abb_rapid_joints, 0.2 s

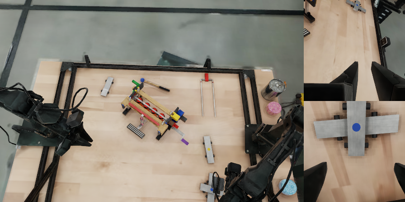R joints 51 98 64 -57 1 64, -224 -280 81, 1 0 -100, 97 -23 1, 77. L joints -21 35 40 -42 1 -33, -94 244 246, -32 -75 -58, -89 3 46, 15. Camera -305 29 1070, 42 0 -91, 3 -100 2
T_ROB_R: MoveAbsJ [51.0,97.7,64.2,-56.7,0.7,64.3], vmax, fine, tool0;
T_ROB_R: g_MoveTo 76.7;
T_ROB_L: MoveAbsJ [-20.7,34.5,40.4,-41.7,1.0,-32.9], vmax, fine, tool0;
T_ROB_L: g_MoveTo 15.1;

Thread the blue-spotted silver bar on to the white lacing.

T_ROB_R: MoveAbsJ [52.0,98.6,64.8,-56.5,0.6,65.0], vmax, fine, tool0;
T_ROB_R: g_MoveTo 76.2;
T_ROB_L: MoveAbsJ [-19.9,35.3,40.5,-41.7,1.8,-32.4], vmax, fine, tool0;
T_ROB_L: g_MoveTo 14.0;
